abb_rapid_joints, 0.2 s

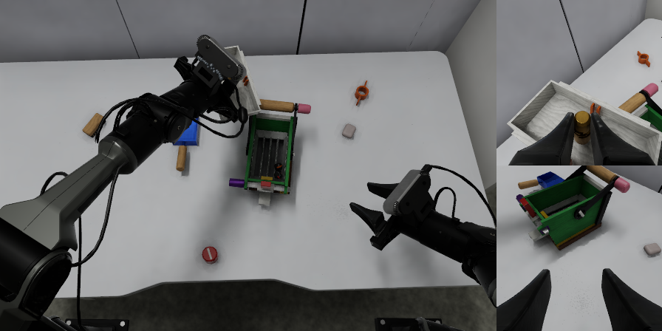R joints -17 67 -18 -99 -47 53, 247 -210 152, 58 63 -52, 73 -68 0, 46. L joints -28 103 -78 0 13 22, 455 38 236, 70 -46 -55, -66 -72 -22, 16. Camera 9 2 853, 40 0 -92, -1 -100 -1
T_ROB_R: MoveAbsJ [-17.4,66.6,-18.2,-98.6,-47.3,53.4], vmax, fine, tool0;
T_ROB_R: g_MoveTo 46.1;
T_ROB_L: MoveAbsJ [-28.2,103.0,-78.5,-0.3,13.0,21.6], vmax, fine, tool0;
T_ROB_L: g_MoveTo 15.7;

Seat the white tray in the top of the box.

T_ROB_R: g_MoveTo 46.5;
T_ROB_L: MoveAbsJ [-28.9,104.8,-73.8,9.3,-2.8,12.6], vmax, fine, tool0;
T_ROB_L: g_MoveTo 0.0;
